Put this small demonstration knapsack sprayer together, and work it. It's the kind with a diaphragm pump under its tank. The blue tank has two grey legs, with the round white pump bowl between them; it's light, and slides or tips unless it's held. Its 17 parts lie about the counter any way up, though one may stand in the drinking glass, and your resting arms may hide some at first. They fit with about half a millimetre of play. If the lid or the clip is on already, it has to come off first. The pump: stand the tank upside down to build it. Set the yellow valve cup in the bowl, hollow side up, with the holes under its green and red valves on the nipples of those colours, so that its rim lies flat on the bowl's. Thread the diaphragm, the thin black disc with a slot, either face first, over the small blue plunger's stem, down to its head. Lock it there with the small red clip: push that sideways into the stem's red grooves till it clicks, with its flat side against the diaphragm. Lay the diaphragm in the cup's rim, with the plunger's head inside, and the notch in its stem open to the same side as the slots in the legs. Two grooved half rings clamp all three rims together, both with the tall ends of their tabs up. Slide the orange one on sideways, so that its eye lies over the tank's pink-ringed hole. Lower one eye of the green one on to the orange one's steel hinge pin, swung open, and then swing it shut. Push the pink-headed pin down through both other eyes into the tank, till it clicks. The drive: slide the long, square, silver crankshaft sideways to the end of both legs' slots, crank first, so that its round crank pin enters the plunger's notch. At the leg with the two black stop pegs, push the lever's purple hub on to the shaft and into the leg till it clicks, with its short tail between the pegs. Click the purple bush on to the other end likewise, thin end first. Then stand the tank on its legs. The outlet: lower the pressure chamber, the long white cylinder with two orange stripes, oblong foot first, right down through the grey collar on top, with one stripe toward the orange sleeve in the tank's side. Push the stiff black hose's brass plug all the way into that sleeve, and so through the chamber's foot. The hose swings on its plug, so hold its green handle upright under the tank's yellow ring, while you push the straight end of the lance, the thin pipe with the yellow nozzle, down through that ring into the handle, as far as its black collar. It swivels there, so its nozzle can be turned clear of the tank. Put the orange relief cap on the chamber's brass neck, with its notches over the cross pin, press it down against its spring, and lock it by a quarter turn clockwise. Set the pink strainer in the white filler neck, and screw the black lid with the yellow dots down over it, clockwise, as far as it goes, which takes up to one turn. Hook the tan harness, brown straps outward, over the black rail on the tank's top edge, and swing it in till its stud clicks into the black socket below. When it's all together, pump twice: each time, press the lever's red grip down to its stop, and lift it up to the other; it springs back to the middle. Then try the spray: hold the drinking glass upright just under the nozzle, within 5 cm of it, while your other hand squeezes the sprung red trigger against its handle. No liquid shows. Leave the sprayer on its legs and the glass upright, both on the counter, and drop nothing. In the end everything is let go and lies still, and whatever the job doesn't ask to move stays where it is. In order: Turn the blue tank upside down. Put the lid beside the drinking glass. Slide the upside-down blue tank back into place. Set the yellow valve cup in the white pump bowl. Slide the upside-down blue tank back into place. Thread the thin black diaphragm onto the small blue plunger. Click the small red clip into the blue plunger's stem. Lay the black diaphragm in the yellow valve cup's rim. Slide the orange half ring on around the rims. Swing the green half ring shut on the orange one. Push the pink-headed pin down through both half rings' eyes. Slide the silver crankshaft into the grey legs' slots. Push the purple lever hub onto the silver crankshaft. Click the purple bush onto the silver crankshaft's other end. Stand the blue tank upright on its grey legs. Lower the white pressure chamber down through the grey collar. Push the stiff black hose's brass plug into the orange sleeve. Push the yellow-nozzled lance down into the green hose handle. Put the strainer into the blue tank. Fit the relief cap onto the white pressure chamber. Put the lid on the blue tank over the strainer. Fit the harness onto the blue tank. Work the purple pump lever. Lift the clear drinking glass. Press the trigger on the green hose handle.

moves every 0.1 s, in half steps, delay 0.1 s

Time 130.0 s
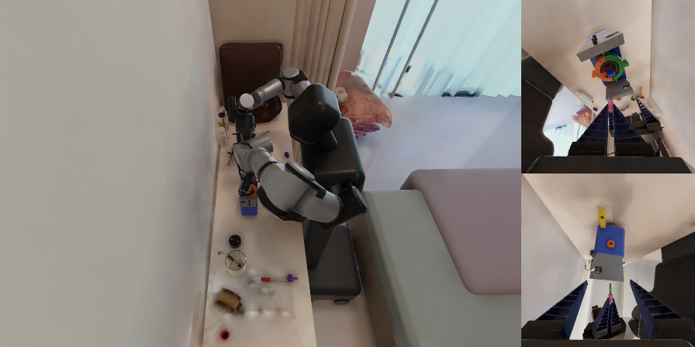C553 R488747437504566425599506510092e536694531 L493732423497596529401493515011e519639344

R511542465519518487512e485508493 L480550521495462485491
R507508485 L489570516499488496491
R500500500 L499550504e475522514
L500516498e486512497
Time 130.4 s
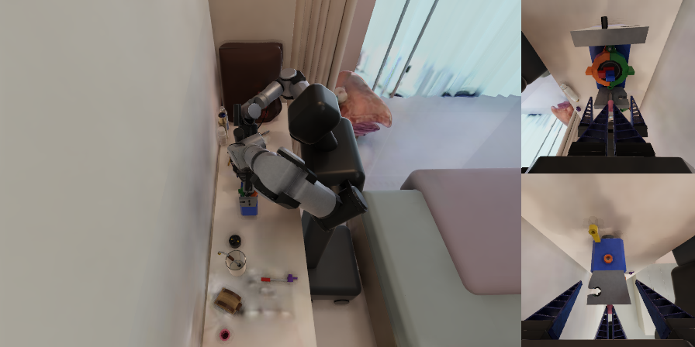C553 R490752432502571430600500502103e535694530 L490743426499597526400500498011e515640353

hold
hold
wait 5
R499516485
R500530469
